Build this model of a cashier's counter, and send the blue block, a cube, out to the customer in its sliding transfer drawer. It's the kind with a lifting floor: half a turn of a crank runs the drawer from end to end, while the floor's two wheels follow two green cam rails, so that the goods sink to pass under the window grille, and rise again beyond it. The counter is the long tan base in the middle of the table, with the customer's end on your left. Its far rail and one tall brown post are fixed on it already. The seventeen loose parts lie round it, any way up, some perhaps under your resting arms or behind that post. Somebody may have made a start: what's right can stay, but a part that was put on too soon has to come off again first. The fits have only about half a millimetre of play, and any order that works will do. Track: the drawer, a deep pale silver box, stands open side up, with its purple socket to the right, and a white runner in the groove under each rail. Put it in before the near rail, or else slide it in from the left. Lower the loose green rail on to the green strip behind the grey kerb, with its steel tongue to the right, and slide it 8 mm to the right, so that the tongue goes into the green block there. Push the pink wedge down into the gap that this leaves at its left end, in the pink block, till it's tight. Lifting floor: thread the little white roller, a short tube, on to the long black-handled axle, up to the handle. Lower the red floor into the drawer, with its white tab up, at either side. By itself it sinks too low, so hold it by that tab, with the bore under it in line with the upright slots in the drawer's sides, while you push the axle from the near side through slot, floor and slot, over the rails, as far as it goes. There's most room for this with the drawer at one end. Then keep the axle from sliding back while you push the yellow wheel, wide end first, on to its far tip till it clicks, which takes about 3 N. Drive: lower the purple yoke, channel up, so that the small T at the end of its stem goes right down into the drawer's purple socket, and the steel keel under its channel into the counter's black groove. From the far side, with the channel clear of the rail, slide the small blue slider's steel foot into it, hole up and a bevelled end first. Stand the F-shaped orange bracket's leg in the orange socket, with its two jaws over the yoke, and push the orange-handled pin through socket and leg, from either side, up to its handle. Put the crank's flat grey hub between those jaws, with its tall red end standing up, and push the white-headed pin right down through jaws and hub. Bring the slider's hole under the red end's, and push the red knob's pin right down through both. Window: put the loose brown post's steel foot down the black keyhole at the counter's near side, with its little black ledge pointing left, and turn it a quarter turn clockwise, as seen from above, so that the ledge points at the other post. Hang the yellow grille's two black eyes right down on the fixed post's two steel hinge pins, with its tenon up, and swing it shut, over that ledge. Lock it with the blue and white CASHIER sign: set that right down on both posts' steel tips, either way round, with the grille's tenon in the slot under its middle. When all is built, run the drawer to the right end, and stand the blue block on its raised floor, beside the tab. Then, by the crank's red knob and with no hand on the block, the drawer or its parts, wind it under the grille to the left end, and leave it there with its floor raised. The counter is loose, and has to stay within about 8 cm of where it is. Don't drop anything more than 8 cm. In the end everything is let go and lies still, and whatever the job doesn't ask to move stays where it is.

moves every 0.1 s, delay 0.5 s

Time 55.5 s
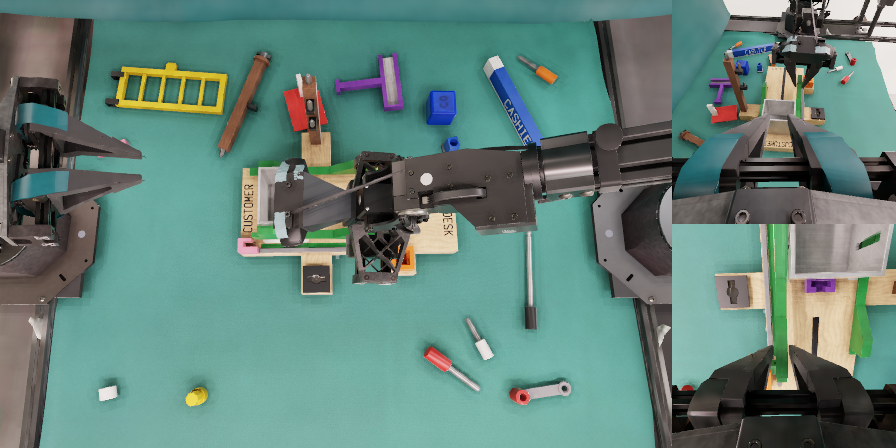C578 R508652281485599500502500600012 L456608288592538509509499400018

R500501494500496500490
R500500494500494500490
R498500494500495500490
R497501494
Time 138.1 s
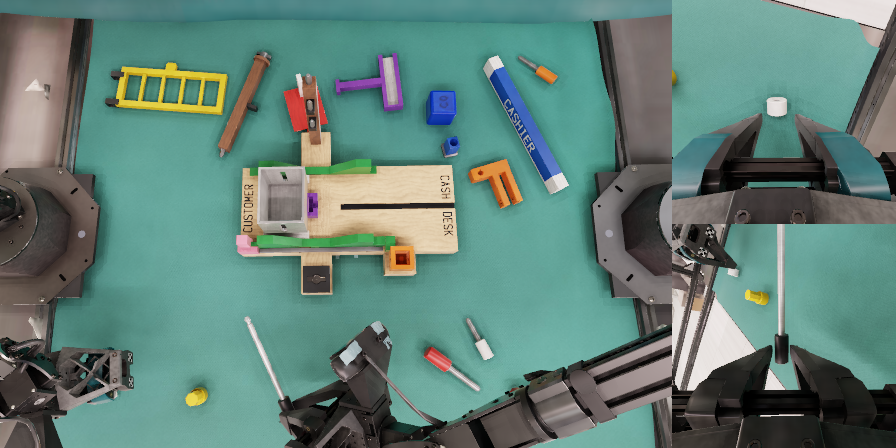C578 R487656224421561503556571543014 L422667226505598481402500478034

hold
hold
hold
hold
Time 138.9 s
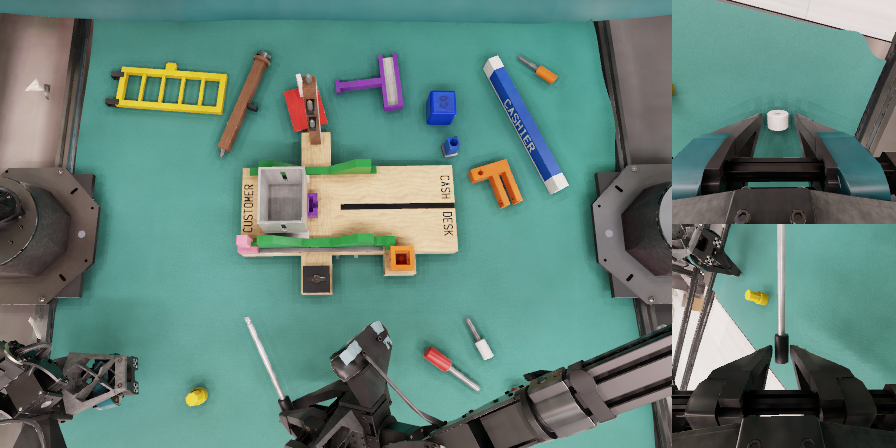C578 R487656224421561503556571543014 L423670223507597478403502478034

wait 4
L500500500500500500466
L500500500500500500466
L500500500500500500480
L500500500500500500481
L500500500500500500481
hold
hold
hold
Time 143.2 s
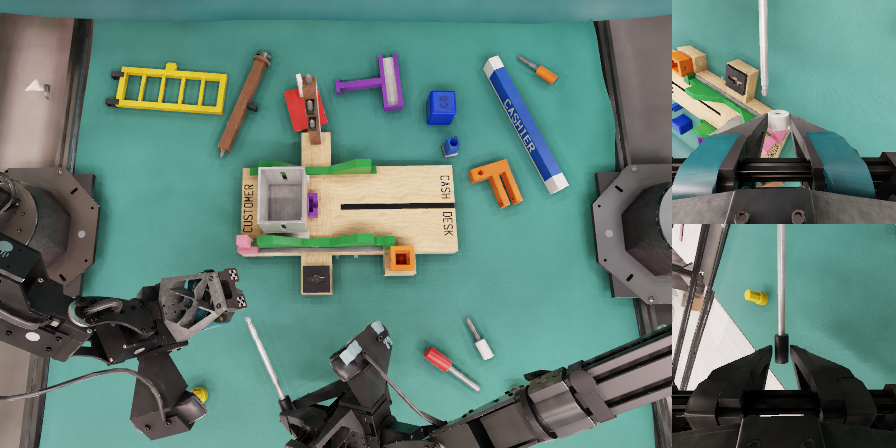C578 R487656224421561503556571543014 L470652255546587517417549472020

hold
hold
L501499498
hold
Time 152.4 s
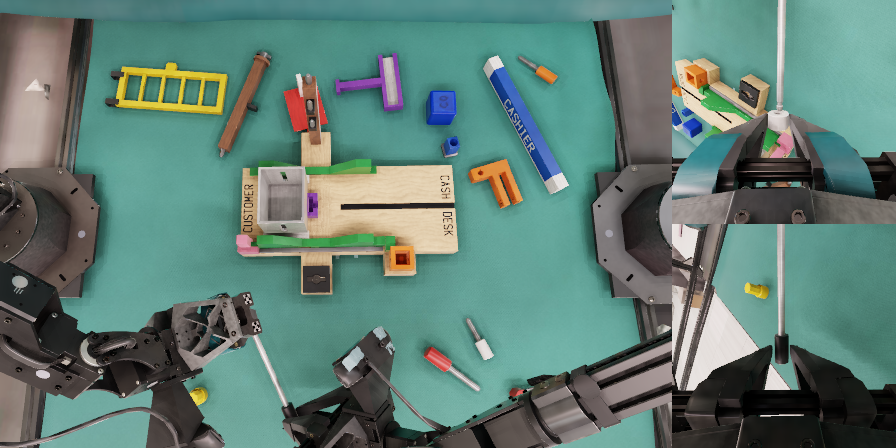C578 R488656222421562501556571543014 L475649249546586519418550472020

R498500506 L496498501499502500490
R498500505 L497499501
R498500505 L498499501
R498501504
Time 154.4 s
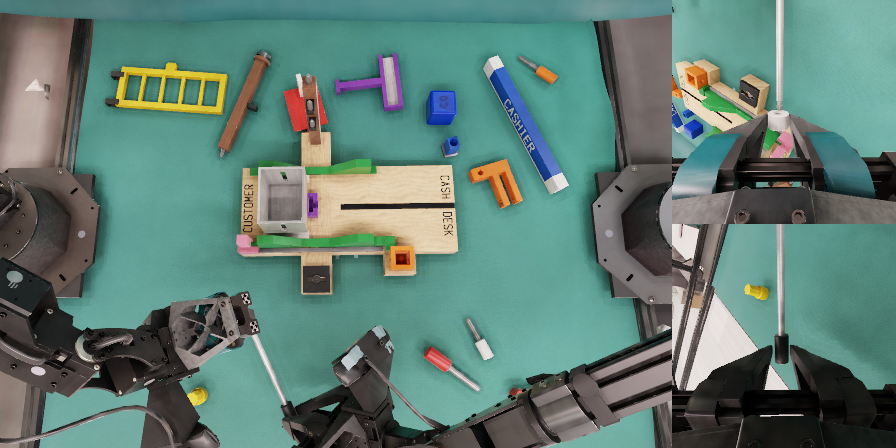C578 R487656222421562501556571543014 L475649249546587518417550473020

R498500504 L501499489498503499490
R498500504 L501499489498503499490
R497499504 L501499489498502499490
R497499504 L500499490
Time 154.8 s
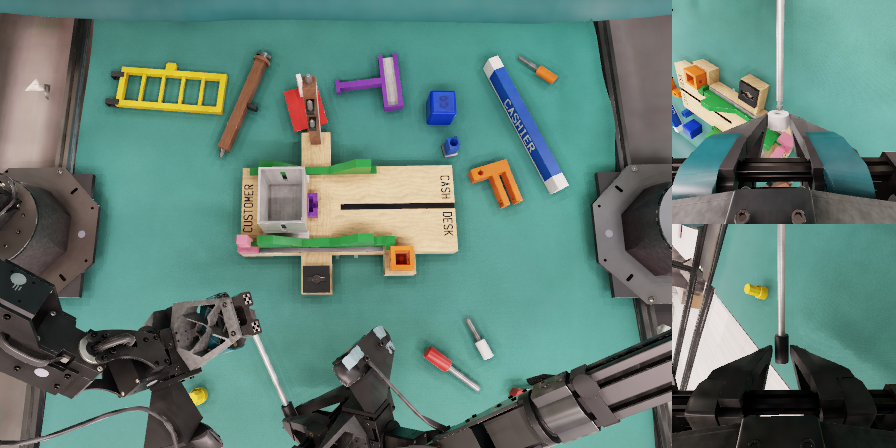C578 R488657222421562501556571542014 L475649249546587519418549472020

R498500504 L501498489498503499490
R497499505 L501499490
R497499505 L500499489499503499490
R497500505 L500499490
R497499505 L500499490499503499490
R498500504 L500499489498502499490
R497499504 L500499489498503499490
R498499504 L499500493
R497499505 L497500497498503500490
R497499505 L497501499
R497499506 L496501502
R498500505 L497501503
R497499505 L498502504
R497500505 L499501502
R498500503 L499502501
R498500503 L499502500
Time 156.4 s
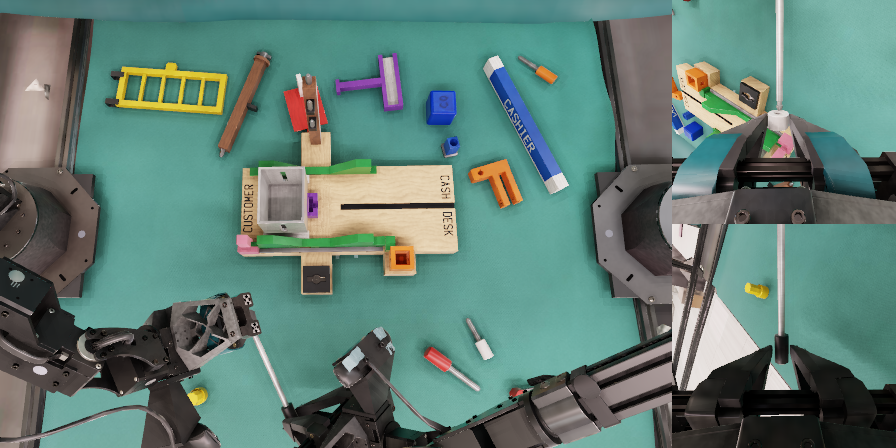C578 R488656222421561501556571543014 L475649249547587517417550473020

R498499503 L499502498
R498500504 L500502498
R498500503 L500502498
R498500503 L501502496
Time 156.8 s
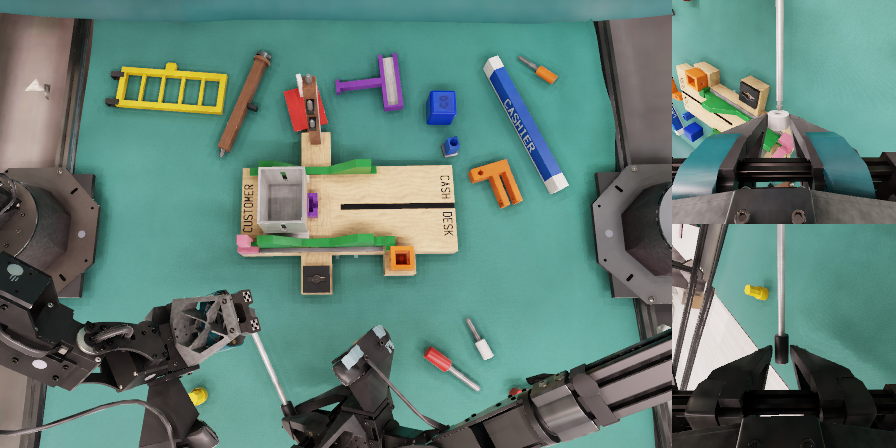C578 R487656222421561502556571543014 L475649249547587516417549474020

R498499503 L501503496
R498499503 L501503495
R498499503 L501502494
R498499503 L501502493
R498499503 L502502492
R498499503 L502501492
R498499503 L501500491
R498499503 L501500491
R498499503 L501500492
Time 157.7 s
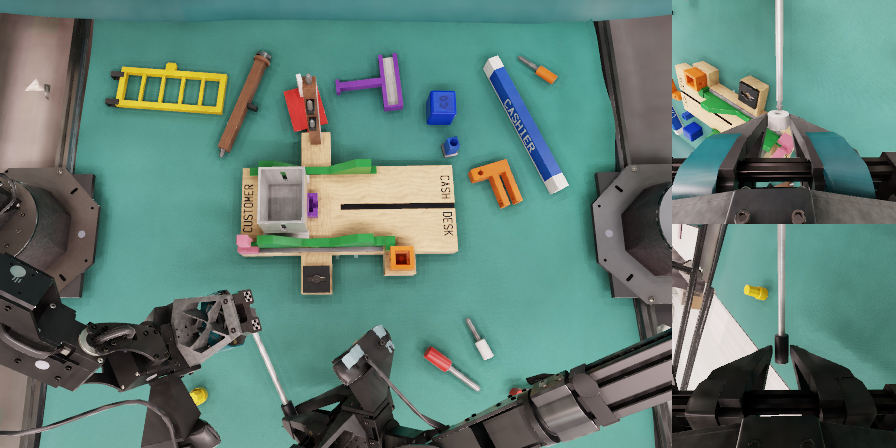C578 R488657222421562502556571542014 L475649250546587517417549473020

R498499503 L501499491
R498499503 L501499491
R498499503 L501500491
R498499502 L501500492
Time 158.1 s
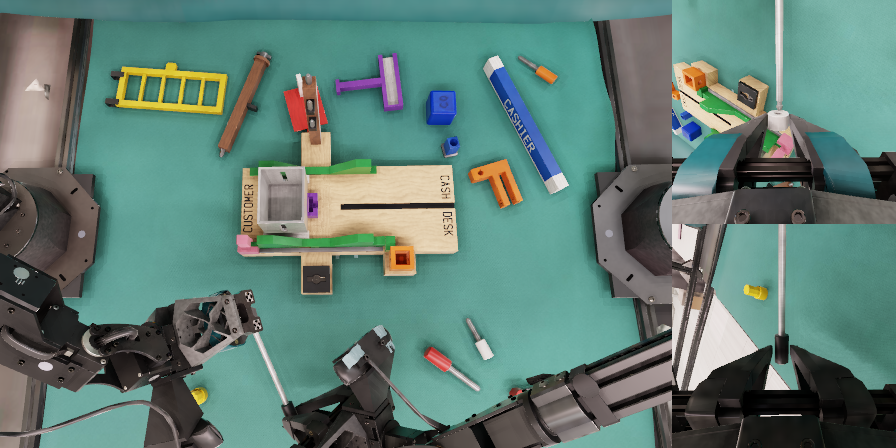C578 R488657222421562502557571541014 L475650250546587518417549473020

R497499503 L501499491
R498499503 L501500492
R497499504 L501499491
R498499503 L501499491
R498498503 L501500492
R497499504 L501500492
R498499503 L501499491
R497499504 L501499491
R497499504 L498499494
R498499503 L495499497498502499490
R497499504 L495498498497502499490
R498499503 L494499501497502499490
R498499503 L495501502
R498500503 L496502502
R498500503 L498502501
R499499502 L498502501
L498503499
R499500502 L498503498
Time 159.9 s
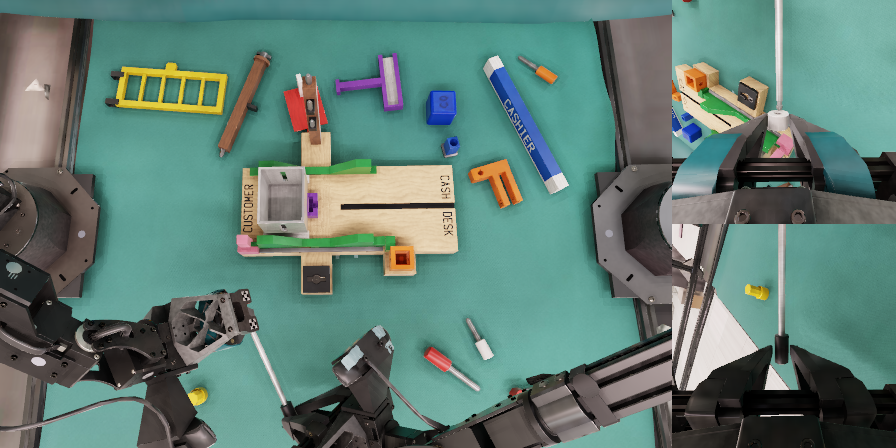C578 R487656222421561502556571543014 L475649249547587515417550473020

R499499502 L499503497
R499500502 L499503497
R499499503 L499503496
R499499502 L500503495
R499500503 L500503494
R499499502 L501503494
R499500502 L500503493
R499500502 L501502492
R499500502 L501501491
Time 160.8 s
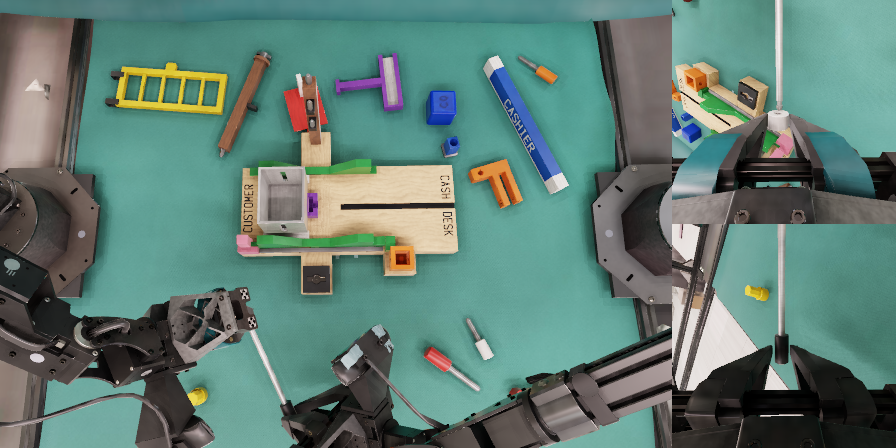C578 R487656223421561502556571543014 L475649250547587515418550473020

R498500503 L501500491
R498500502 L500500491
R498500503 L501500491
R498500503 L500500491
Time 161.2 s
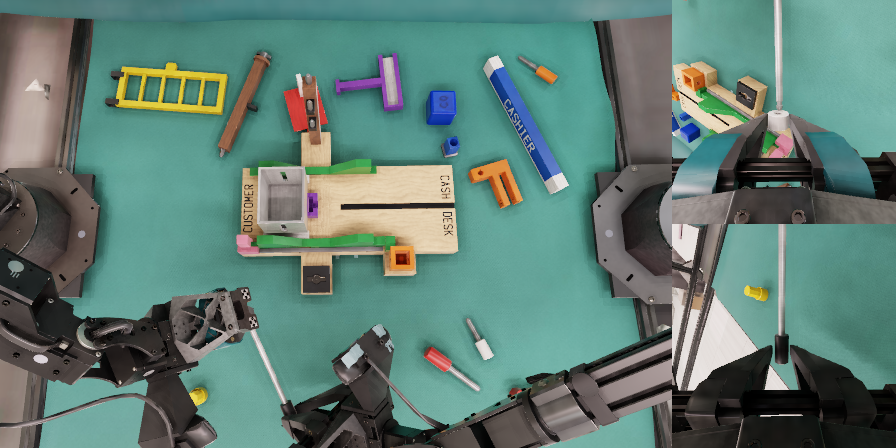C578 R487656223421562502556571542014 L475650250547587515417549472020

R498500502 L501500490
R498499503 L500500491
R498500502 L500500490
R498500502 L501499490
R499500503 L500500490
R498499502 L501499490
R498500502 L500499490
R498500502 L501499491
R498500502 L500500490
R498500502 L500500490
R498500502 L500499490
R498500502 L500500494
R498500503 L499501497499501500490
R499500503 L497500500500500500490
R498500502 L496499504
R498500503 L495498505
L494498505498500499490
L495498505
L495499504497500499490
R501500498 L495500504
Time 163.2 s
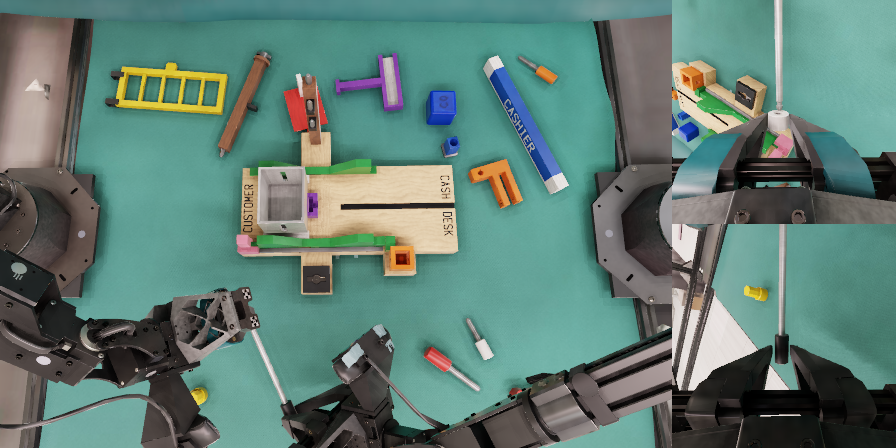C578 R487656223421562502557571542014 L475650250547587516418549472020

R502501497 L495500506
R502501496 L496502506
R502501496 L497502507
R502502496 L497502506
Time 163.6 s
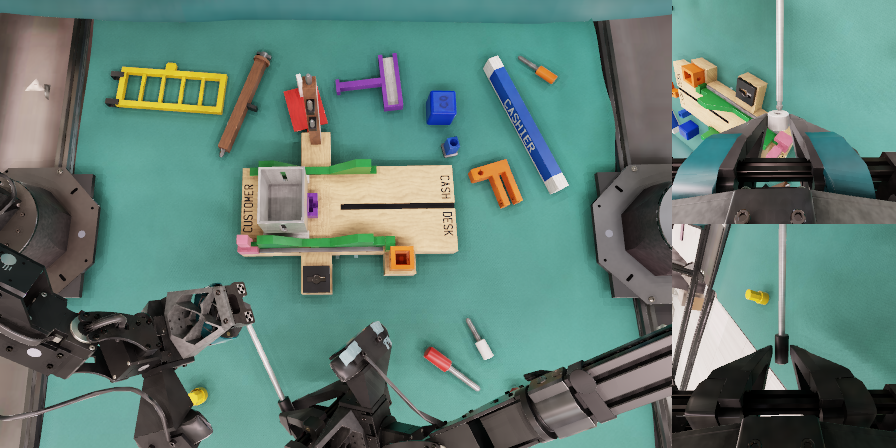C578 R487656224421561502556571543014 L474649251548587514418550471020

R502501495 L497502506
R502501496 L497502506
R502500495 L498502506
R502500495 L498502505
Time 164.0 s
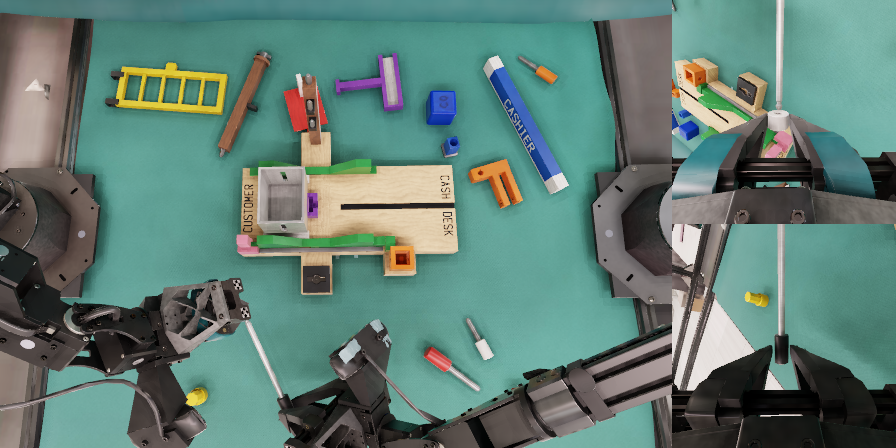C578 R486656225421561503556571543014 L473649251549586513419550471020

R503500491 L498503506
R506500483500496500490 L499502505
R506501483500496500490 L500501504
R505501486500497500490 L500501504
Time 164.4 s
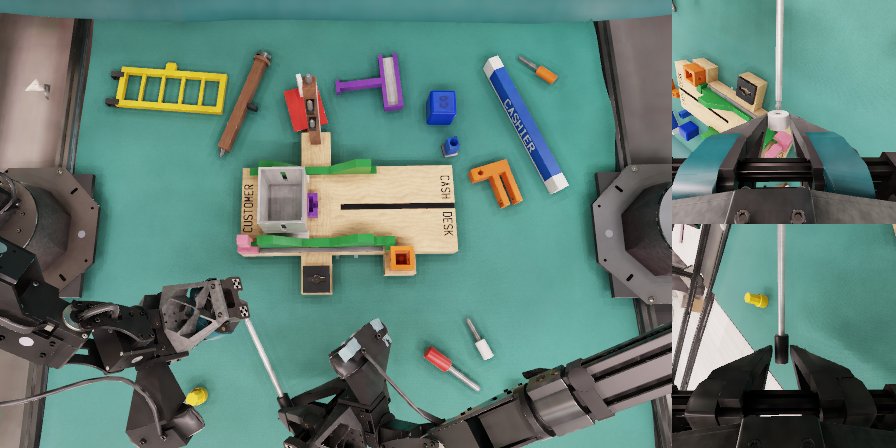C578 R486656226421561504557571542014 L473648251549587512419550470020

R503500492 L500500503
R500500497 L500501502
hold
hold
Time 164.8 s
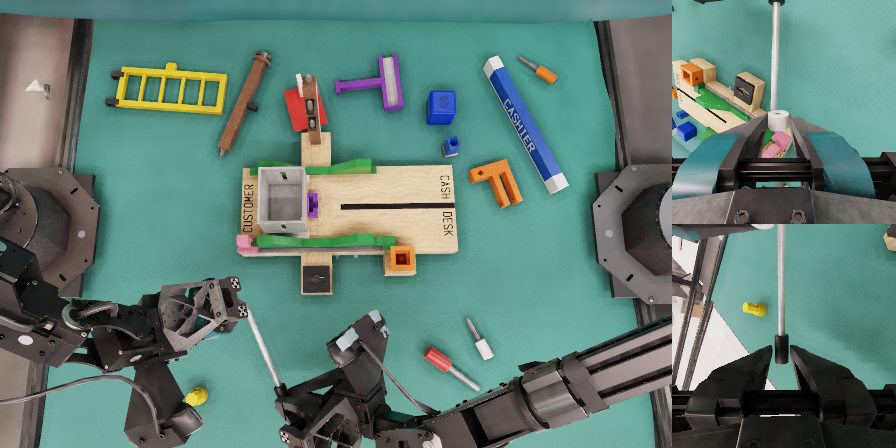C578 R486656227421561505557571541014 L472649251548587512418549470020

hold
hold
hold
hold
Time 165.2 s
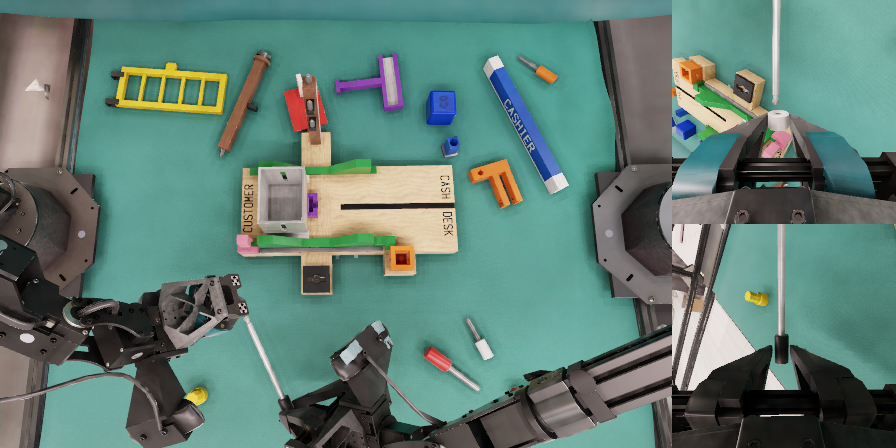C578 R487656224421561503556571542014 L472649252548587512418549470020

hold
hold
hold
R500498501
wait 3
L499497500502500501490
L497496501504500502490
L498496499503500502490
L501495496
L502496495
L501498495
L501498494
L502497495
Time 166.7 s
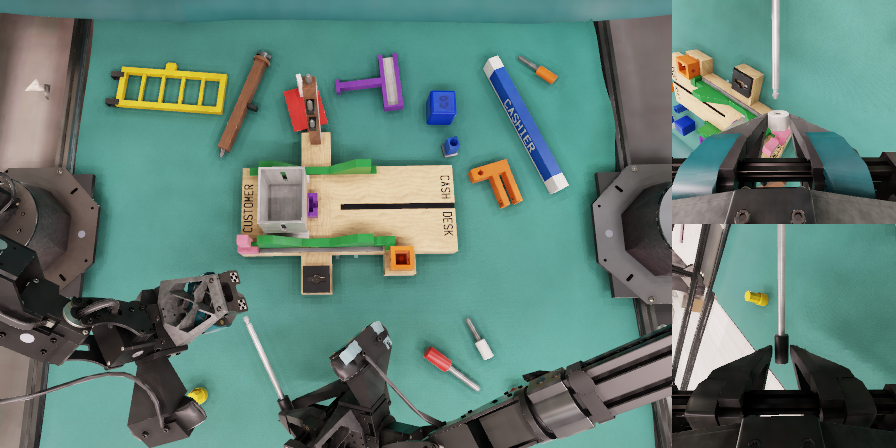C578 R486656224421561503556571543014 L471649254546587516418549471020

L501498496
L501498498
hold
hold
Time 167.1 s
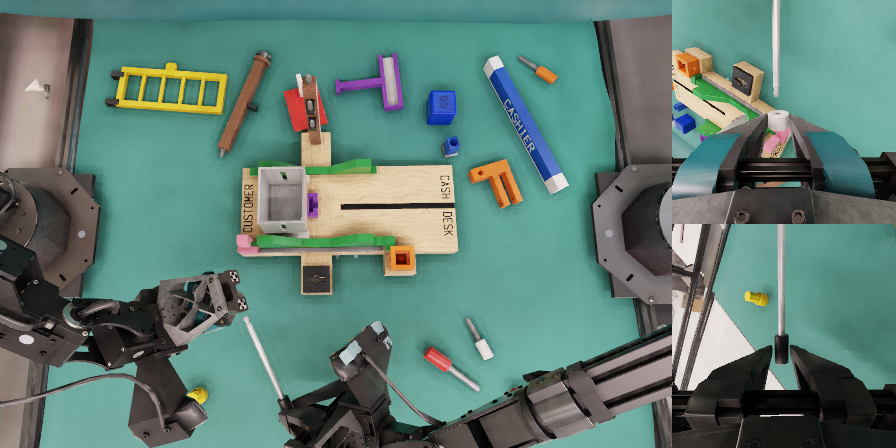C578 R486656224421561503556571543014 L471649254546588516417548471020

hold
hold
hold
L502501497
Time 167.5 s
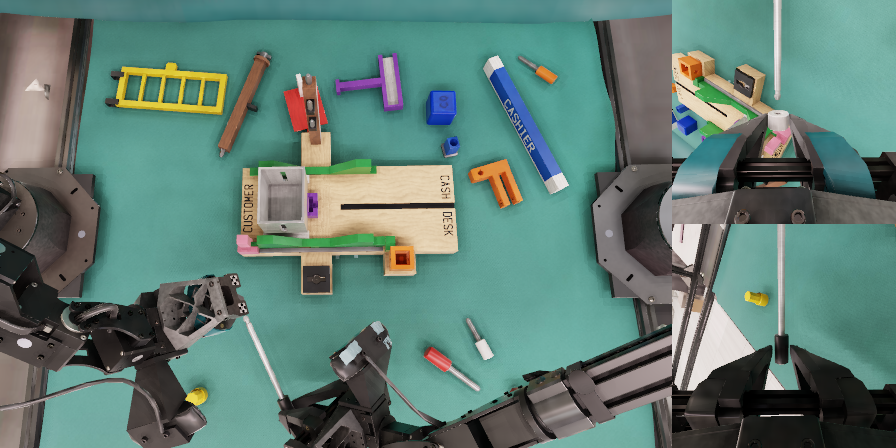C578 R486656224421561503556571543014 L472648253546587516417549471020

L504501494
L503501495
L503500495
L503500496
L503500496
L502501497
L502501497
L502501496
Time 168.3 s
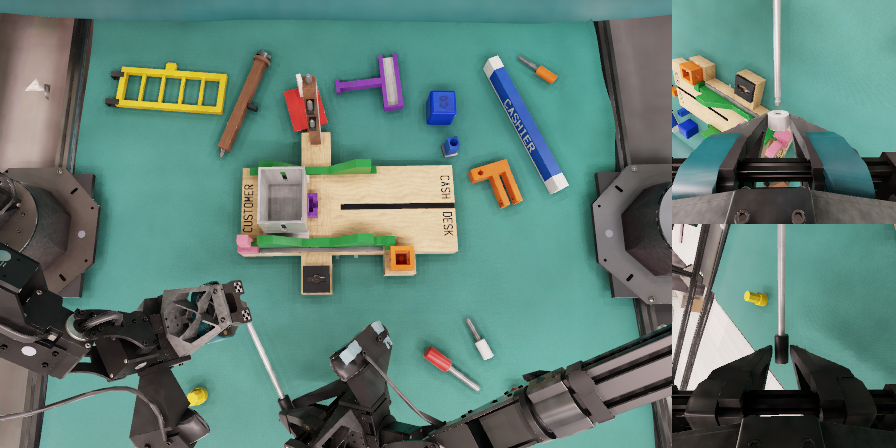C578 R487656224421561503556571543014 L473648251546588516417548472020

R499499501 L502501496
R498499502 L503500495
R498499503 L503501497
R497499504 L502500497
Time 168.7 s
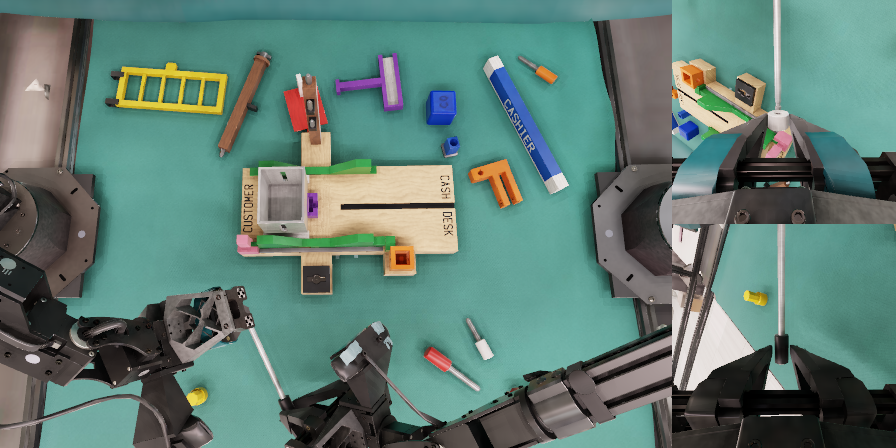C578 R487657224421561503556571543014 L473649250546588516417548472020

R498499503 L501501498
R499499502
hold
hold
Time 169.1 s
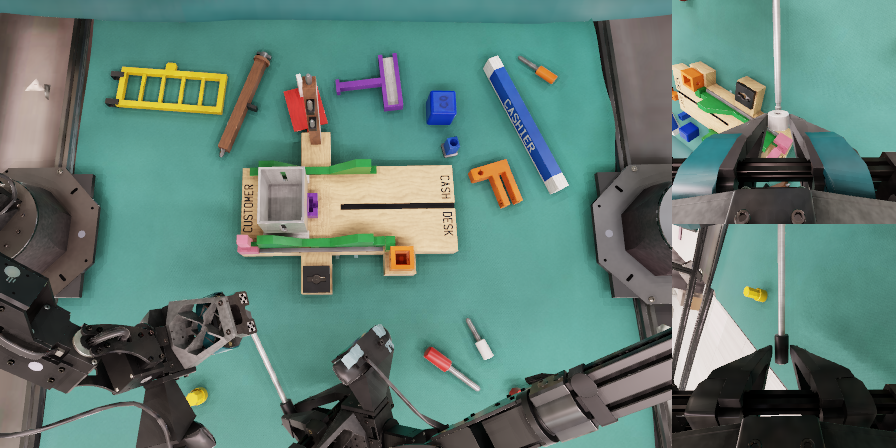C578 R487657223421561503556571543014 L474649248546588516417548472020

hold
hold
hold
hold
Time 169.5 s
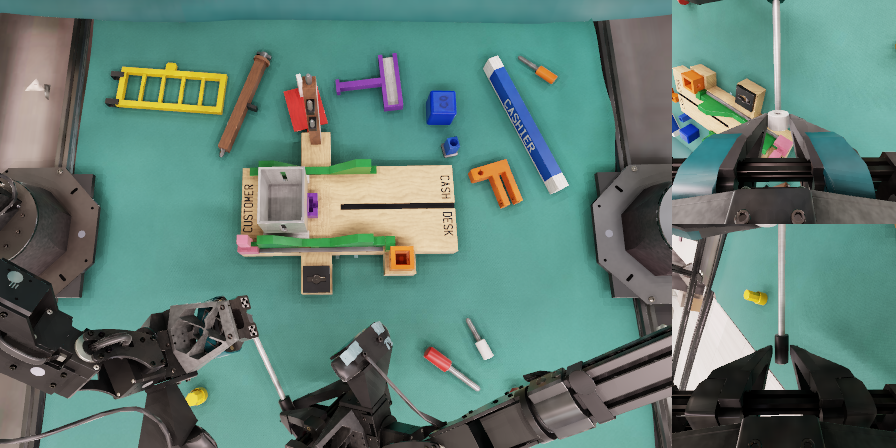C578 R487657224421561503556571543014 L474649248546588516417548472020

L502502497500500500507
L504503493
L507504490
L509504490499500500500
L509504487
L509504485
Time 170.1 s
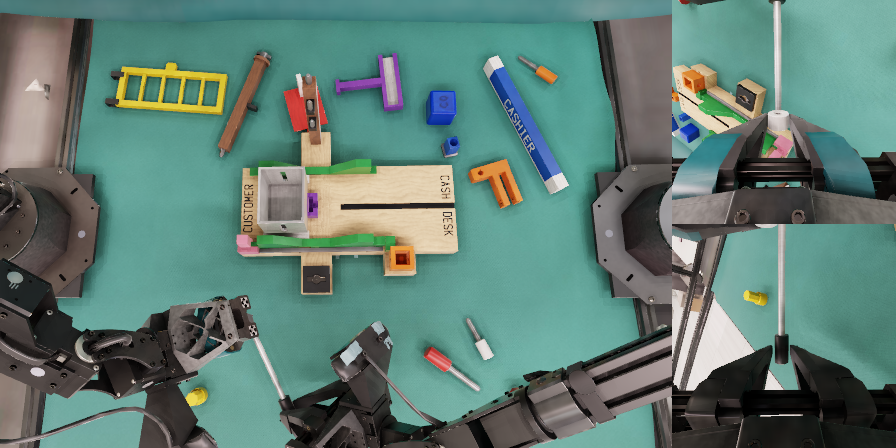C578 R487657224421561503556571543014 L474649247546587516417549472020

L508505483
L507505483
L507505482
L507505482
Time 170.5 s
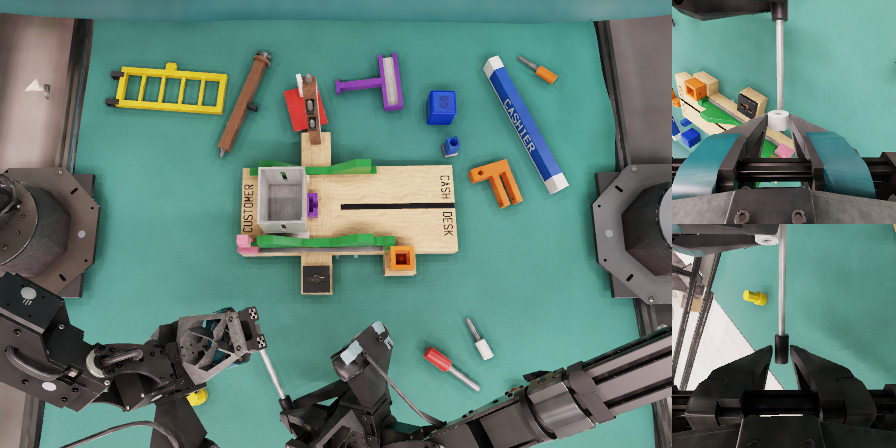C578 R487657224421561503557571543014 L477650244546587515417549471020

L507505482
L506506484
L502504486
L498504490
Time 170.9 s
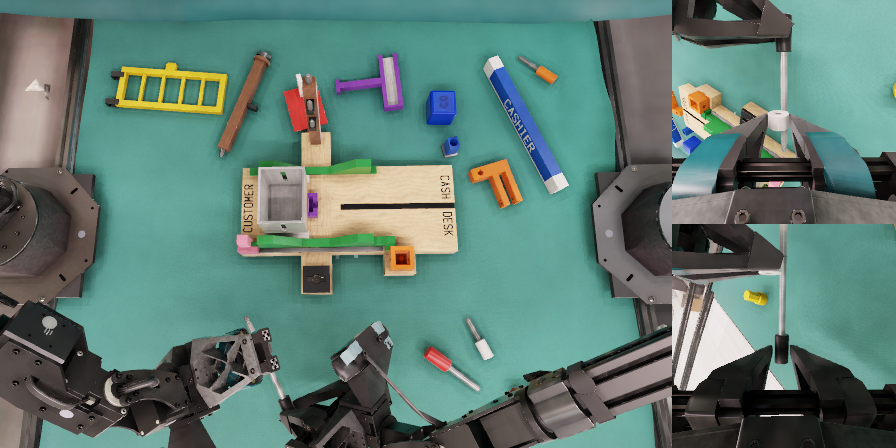C578 R487656224421561503556571543014 L480652238547587515418549471020

L497502494
L497502498
L498501500
hold
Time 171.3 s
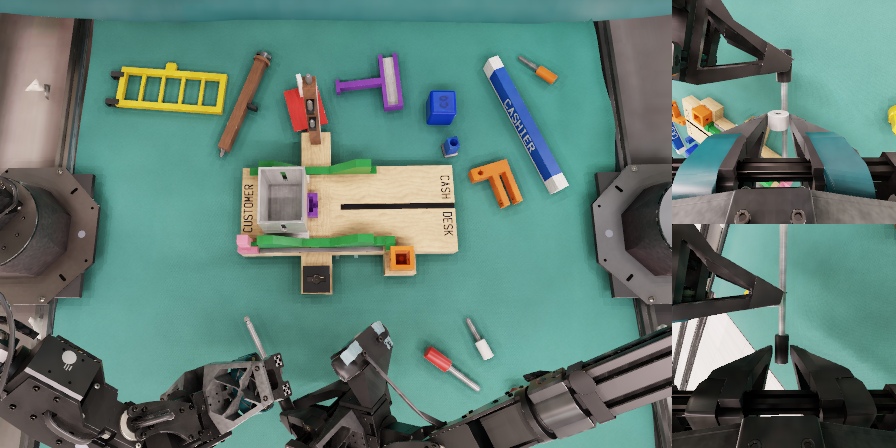C578 R487656224421561503556571543014 L483653232547587515418549471020

hold
hold
hold
hold
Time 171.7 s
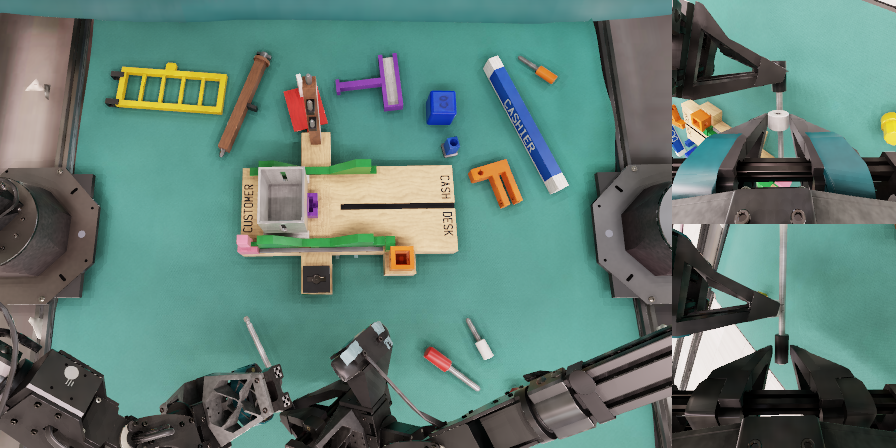C578 R487656224421561503556571543014 L483653230547587515418549472020

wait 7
L498498504
L495496507
L491494510
L488493514
R500502499 L489491519
R500502499 L491489522
R500502499 L492490524
R500502499 L492491525
R500502499 L492491524
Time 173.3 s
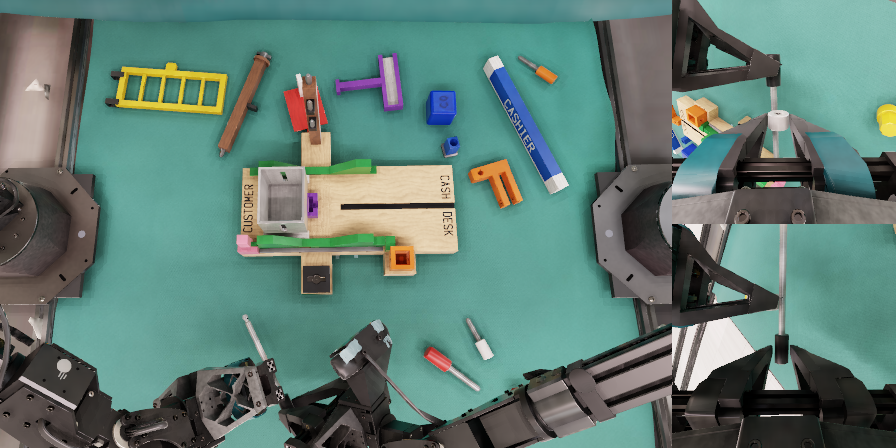C578 R486656225421561503556571543014 L480653232545588515417548471020

R500502498 L492491523499500498500
R500502499 L492492524
R500502499 L492492524
R501501499 L495496523500500500500
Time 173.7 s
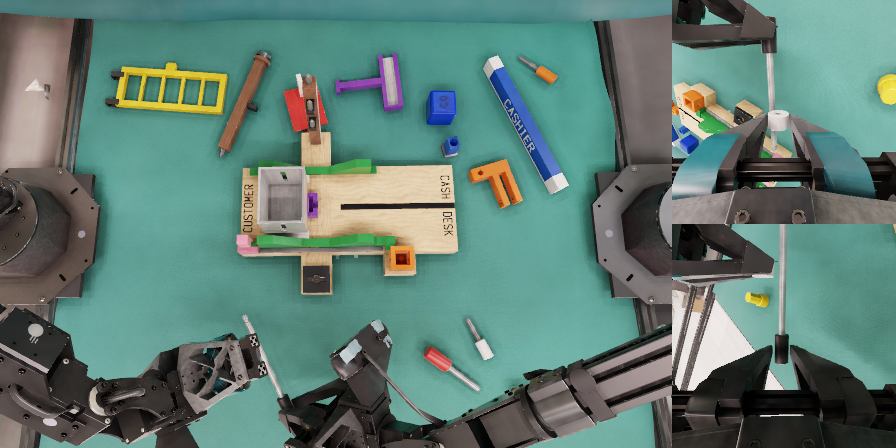C578 R486656225421561503556571543014 L476651239545588515417548472020

L498500521501499501500
R500502499 L501503515
R501503500 L502505509
L503505506
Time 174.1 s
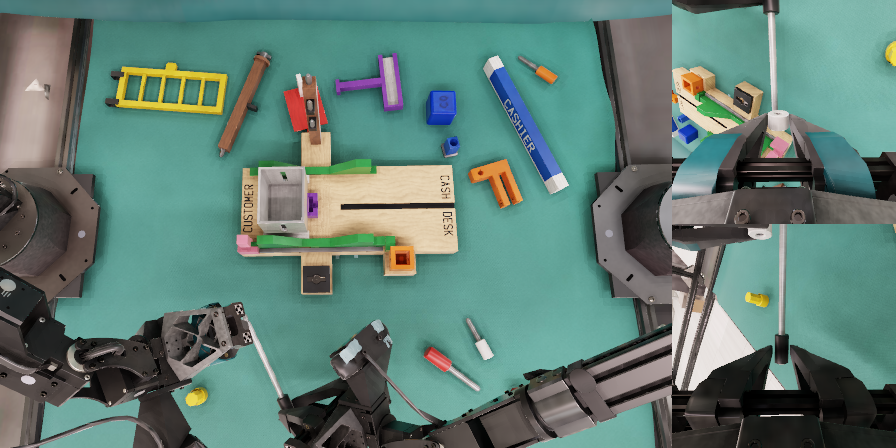C578 R486656225421561503556571542014 L473649247546587515417549471020

R500502499 L503506506
R501501499 L504505505
L505504505500501499500
L504504504
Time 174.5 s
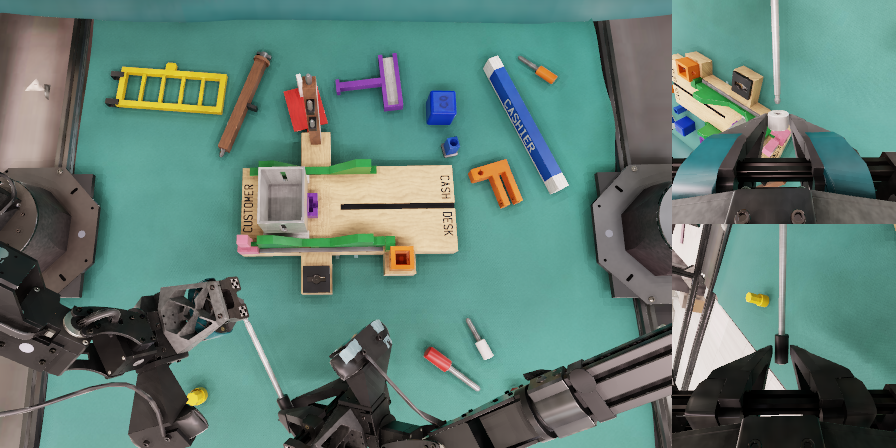C578 R486656224421561503556571542014 L472649252545588516417548471020

R500502500 L502503503
L501503503
L501502503
L501502502
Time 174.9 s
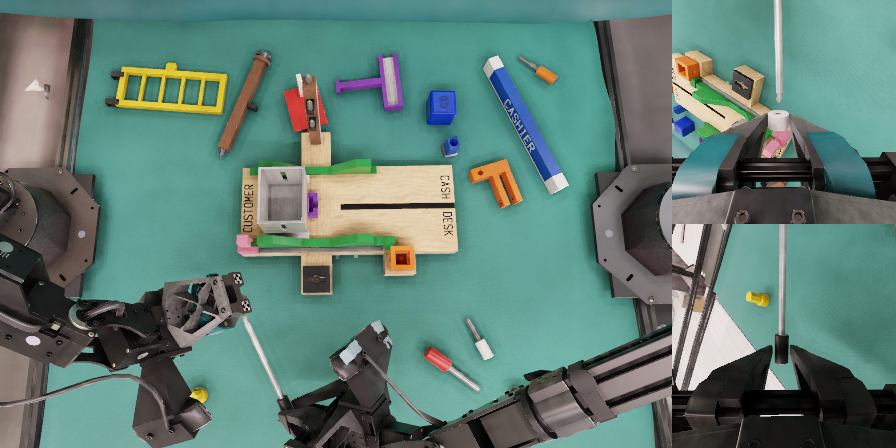C578 R486656224421561503556571543014 L472650253546587515418548470020

L501502502
L501502502
L500502502
hold
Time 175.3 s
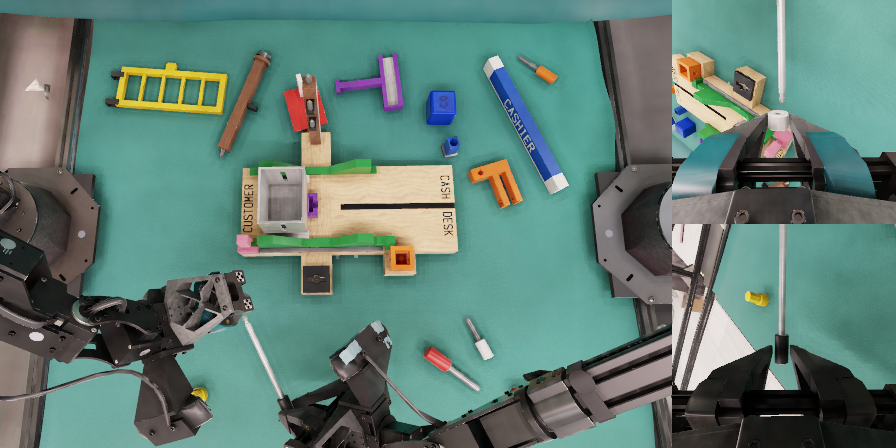C578 R486656224421561503556571543014 L473650254547587515418549471020

hold
hold
hold
hold
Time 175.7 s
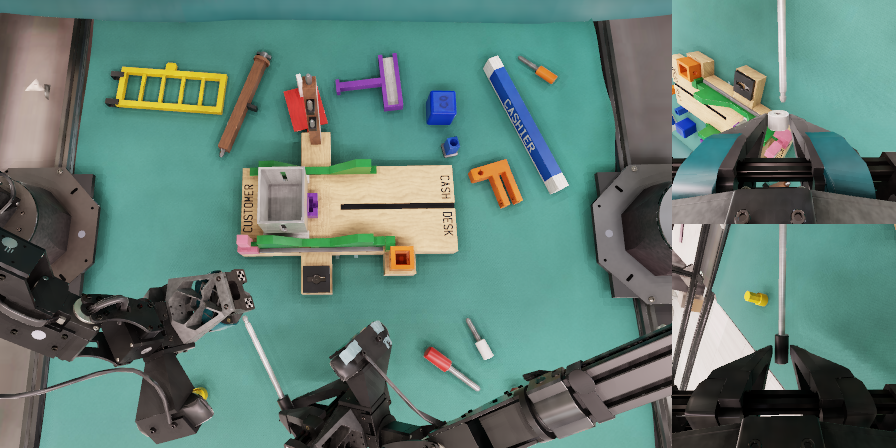C578 R486656224421561503556571543014 L473650254547587515418549471020

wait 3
L498503499500499500500
L496506498499498500500
L498505496498497499500
L501502494497497498500
L502501492
L501501492
L501501492
L502500493
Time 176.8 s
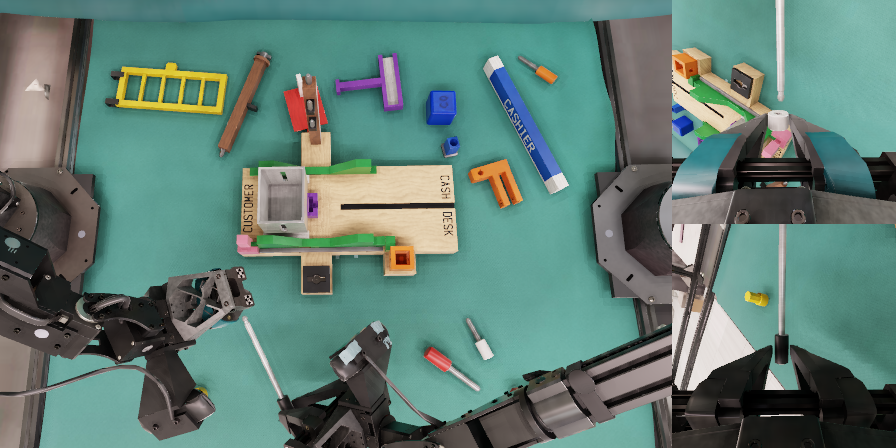C578 R486656224421561503556571543014 L473651255546587516418549469020

L502499492
L504498491
L505497489
L505496489
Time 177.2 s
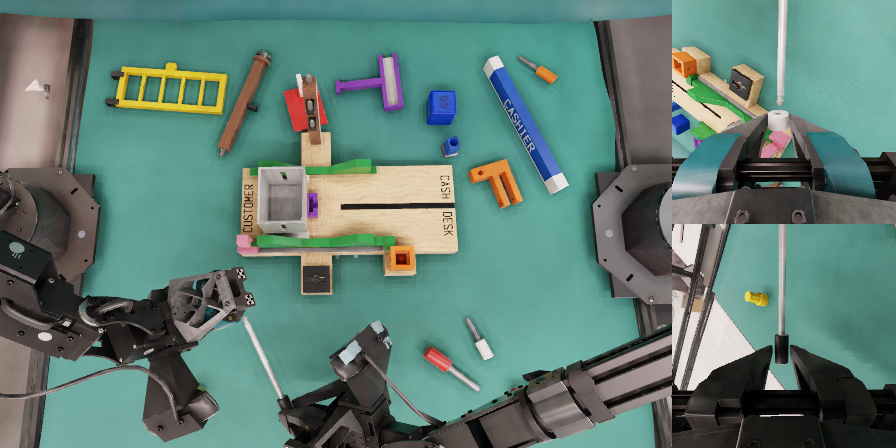C578 R486656224421561503556571543014 L473652254547587515420549466020

L506495489
L506496489
L506496490
L505495489
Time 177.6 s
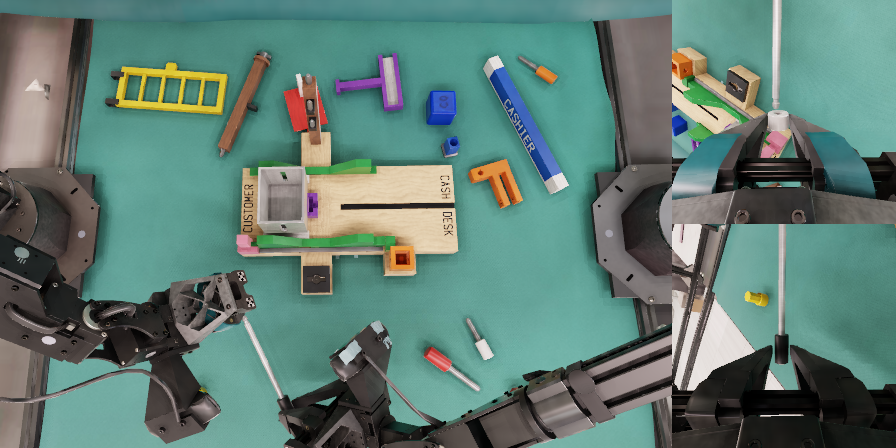C578 R486656224421561503556571543014 L473654254546587516419549467020

R500501502 L504495489
R500500502 L504495489
R499500503 L504495490
R499500503 L503495491
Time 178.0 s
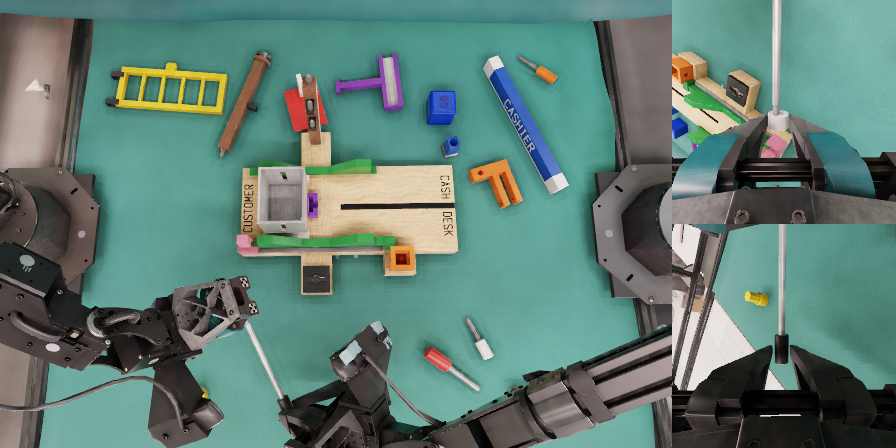C578 R486656224421561503556571543014 L474654252546587516419549467020

R499500503 L503494491
R499500503 L503495491
R500500502 L503495492
R499500503 L503496493
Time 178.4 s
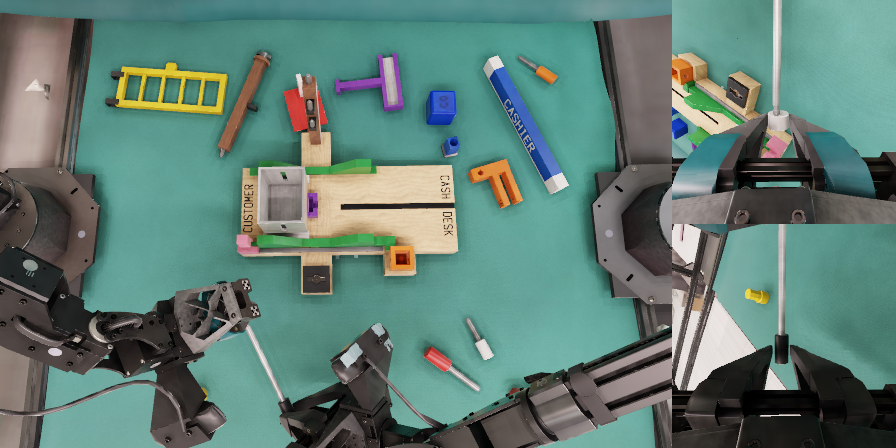C578 R487656223421561503556571543014 L474654252546587516419549467020

R499500504 L503496494
R499500505 L502497495
R499501506 L501497496
R499501506 L501498497
R499501506 L501499497
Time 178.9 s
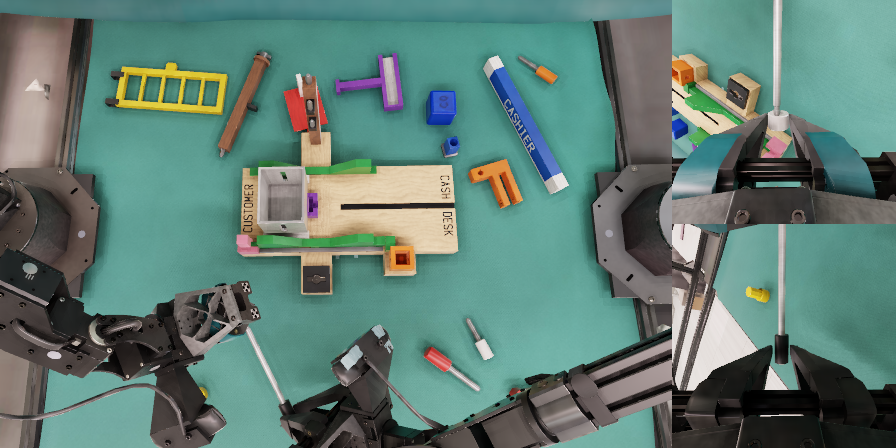C578 R487656223421561502556571543014 L474654251546587516420549466020

R498499506 L501499497
R498499506 L500499498
R498500506 L500499498
R498500506 L500499498
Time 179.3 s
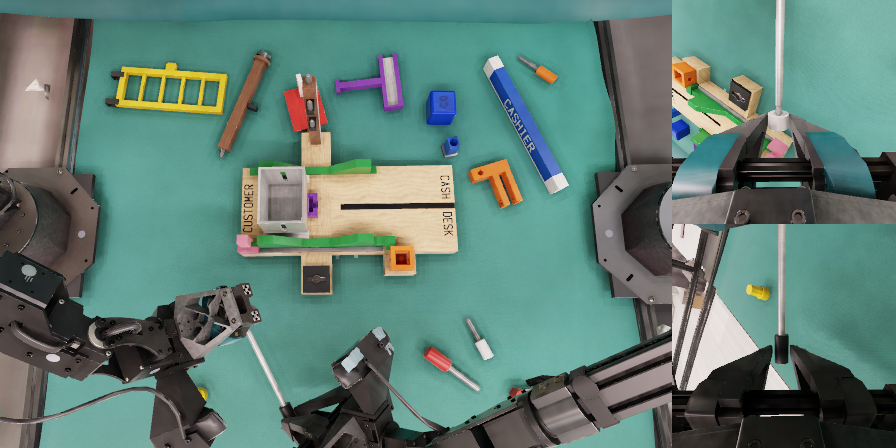C578 R487656222421561502555571544014 L475653250547587515420549466020

R498500506 L500499497
R498500506 L500499498
R498500506 L500499498
R498500506 L500499498
R498500505 L500500498
R498500506 L500499498
R498500506 L500499498
R498500505 L500500498
R498500506 L500500498
R498500506 L497498502
R498499505 L494498507
R498500506 L496495508
R498499505 L497495509499500499500
R499500504 L495498508
R502500495 L492501509502498502500
R503500493 L493502506
R504501492 L494502506
R504501492 L496502503
R504501492 L498502503
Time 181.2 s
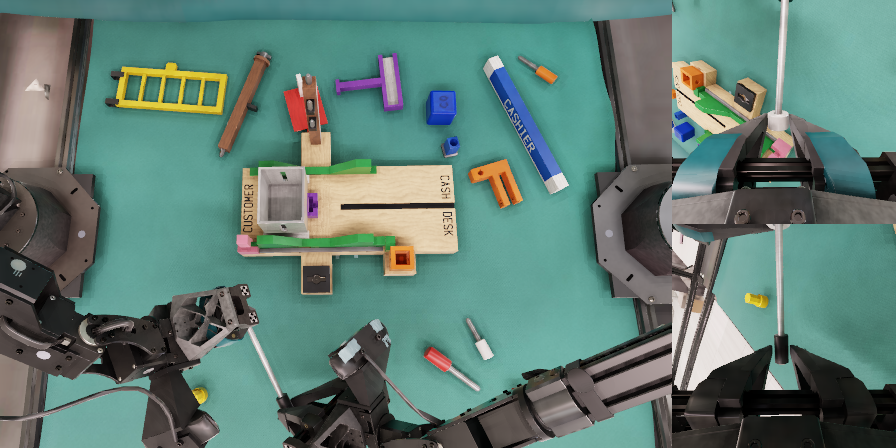C578 R486656225421561504556571543014 L475651250549586513420550467020

R504501492 L498503502
R503501493 L499504501
R503501495 L499504502
R502501497 L499504502
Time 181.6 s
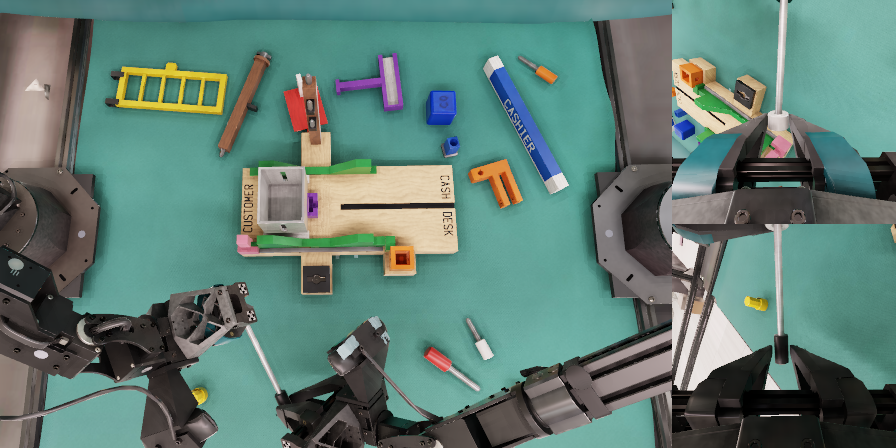C578 R486656226421561504556571543014 L474651250548586514420550467020

R501500498 L498504503
L498503503
L497503504
L498503504
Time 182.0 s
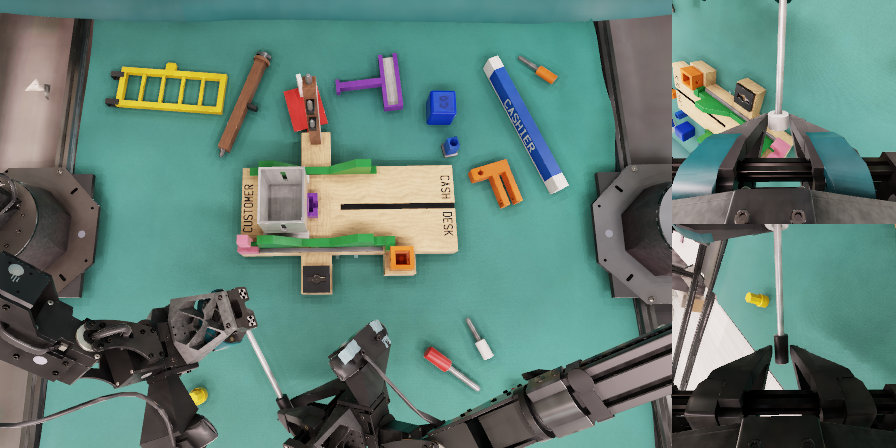C578 R486656224421561503556571543014 L475651248549586514420550467020

L497503505
L497503505
R499500502 L498503505
L497503505
